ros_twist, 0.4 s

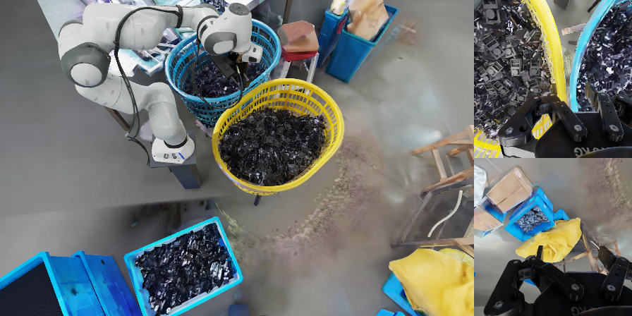R 320 -617 974, 45 -11 -88, 28 96 2, 88. L 347 502 885, 0 0 -100, -20 98 -1, 49. Camera 71 -149 1688, 15 37 -92, 93 -38 0

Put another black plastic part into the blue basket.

right_twist: {linear: {x: 0.000, y: 0.000, z: 0.000}, angular: {x: 0.00, y: 0.00, z: 0.00}}
right_gripper: {position: 0.088}
left_twist: {linear: {x: -0.091, y: -0.272, z: 0.001}, angular: {x: 0.01, y: -0.01, z: 0.06}}
left_gripper: {position: 0.049}
